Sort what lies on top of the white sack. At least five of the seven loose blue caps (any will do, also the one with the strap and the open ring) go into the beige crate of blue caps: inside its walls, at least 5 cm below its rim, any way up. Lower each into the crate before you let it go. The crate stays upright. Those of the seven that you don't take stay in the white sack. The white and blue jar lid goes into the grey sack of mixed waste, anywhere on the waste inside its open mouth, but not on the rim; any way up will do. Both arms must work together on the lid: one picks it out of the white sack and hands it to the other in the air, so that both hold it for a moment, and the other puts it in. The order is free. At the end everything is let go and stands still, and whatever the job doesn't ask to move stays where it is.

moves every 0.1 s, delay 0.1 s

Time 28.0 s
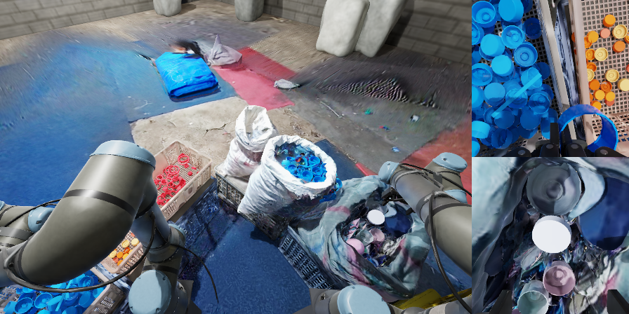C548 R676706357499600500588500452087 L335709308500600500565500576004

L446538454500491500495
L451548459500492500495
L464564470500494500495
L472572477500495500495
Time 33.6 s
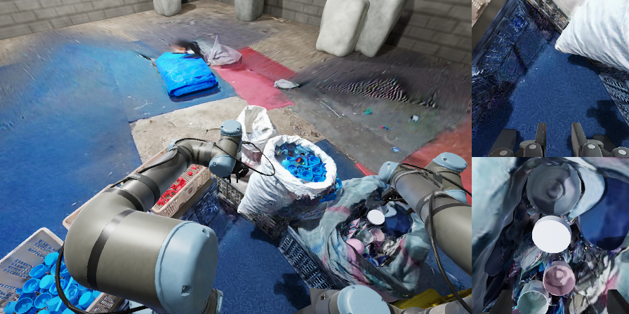C548 R676706357500600500588500452087 L505694386504600504600496503028

L577501514500510500500
L578501514501510500500
L578500515501510500500
L578500514501510500500
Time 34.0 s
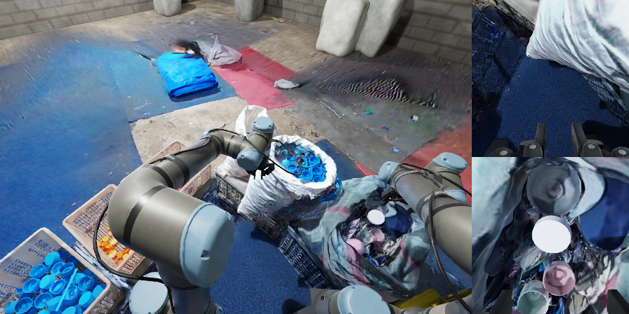C548 R676706357500600500588500452087 L533694391505600504599496490028

L577500514500509500500
L578501514500509500500
L575501513501509500500
L572501513501509500500
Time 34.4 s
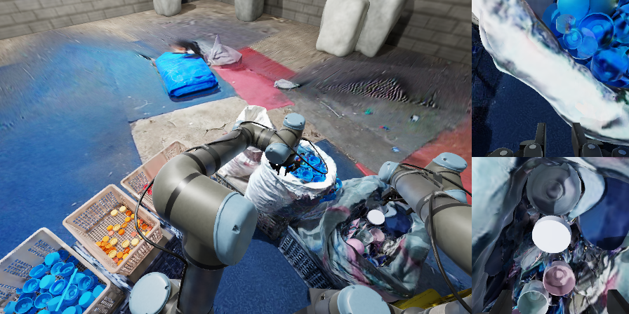C548 R676706357500600500588500452087 L561694396506600505598496479028

L559501511501508500500
L550501509500507500500
L531501505500504500500
L522501503500503500500
